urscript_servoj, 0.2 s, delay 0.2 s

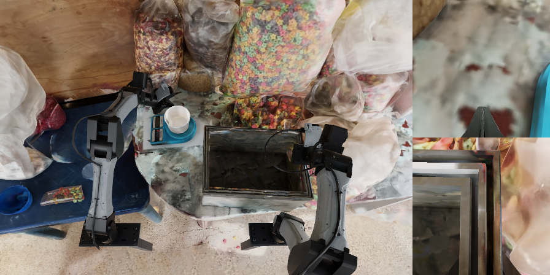R joints -20 60 56 -54 -11 -16, 257 -371 184, 55 0 -84, -2 -100 -2, 19. L joints -8 145 119 -35 41 52, 561 122 39, 28 -70 -66, -94 -34 -4, 0. Camera -96 -22 943, 47 -2 -88, 0 -100 2
servoj([-0.3568, 1.0484, 0.9746, -0.9463, -0.1916, -0.2764]) # right
rq_move(205) # right
servoj([-0.1349, 2.5305, 2.0771, -0.6064, 0.7146, 0.9103]) # left
rq_move(255) # left

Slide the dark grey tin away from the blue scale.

servoj([-0.3131, 1.0292, 0.9688, -0.9616, -0.1674, -0.2530]) # right
rq_move(132) # right
servoj([-0.1609, 2.5715, 2.0654, -0.5904, 0.7132, 0.9123]) # left
